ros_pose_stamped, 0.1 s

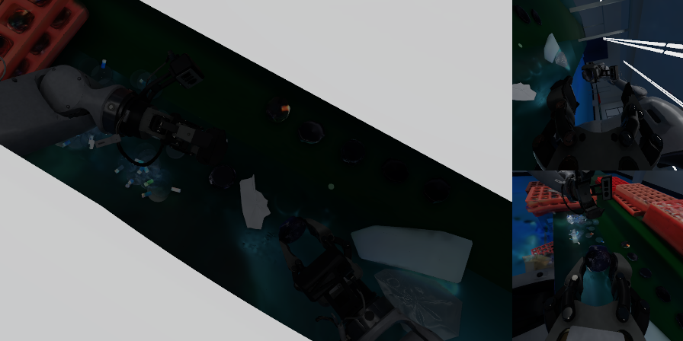R 343 -86 191, 35 91 -24, 94 -34 6, 43. L 393 84 226, 15 -98 12, -16 9 98, 80. Camera 249 -72 933, 20 11 -97, 51 -86 0
right_pose: {position: {x: 0.3427, y: -0.0864, z: 0.1910}, orientation: {x: -0.634, y: -0.465, z: -0.519, w: 0.335}}
right_gripper: {position: 0.0434}
left_pose: {position: {x: 0.3929, y: 0.0843, z: 0.2259}, orientation: {x: 0.664, y: 0.004, z: 0.110, w: 0.739}}
left_gripper: {position: 0.0802}

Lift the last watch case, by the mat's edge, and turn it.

right_pose: {position: {x: 0.3531, y: -0.0569, z: 0.2051}, orientation: {x: -0.594, y: -0.460, z: -0.553, w: 0.360}}
right_gripper: {position: 0.0296}
left_pose: {position: {x: 0.3928, y: 0.0841, z: 0.2260}, orientation: {x: 0.664, y: 0.004, z: 0.110, w: 0.739}}
left_gripper: {position: 0.0812}
